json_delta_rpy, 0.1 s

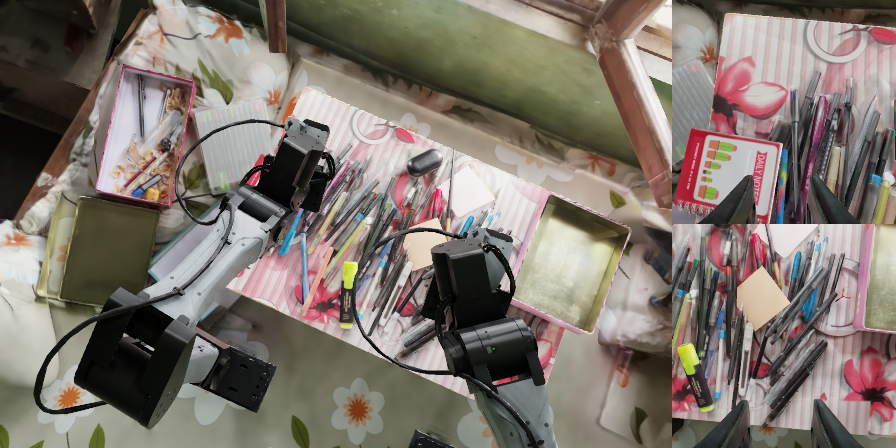R 258 -80 275, 40 3 -92, 10 -100 0, 32. L 353 211 167, 55 5 -83, 9 -100 0, 27. Camera 111 49 1126, 18 8 -98, 40 -92 0

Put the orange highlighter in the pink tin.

{"right": {"position": {"x": -0.3, "y": 19.2, "z": -15.3}, "rotation": {"roll": -0.1, "pitch": 1.6, "yaw": -0.1}, "grip": 0.22}, "left": {"position": {"x": -7.3, "y": 23.6, "z": -1.5}, "rotation": {"roll": 0.2, "pitch": 0.2, "yaw": 0.0}, "grip": 0.29}}
